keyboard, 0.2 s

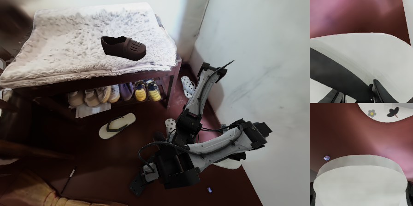R 198 621 93, 39 86 -33, 33 20 92, 98. L 334 563 59, 24 95 -20, 92 -29 -27, 30. Camera 750, 1 86 52, 100 -1 0

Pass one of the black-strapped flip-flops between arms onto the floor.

R> x40 L> x30
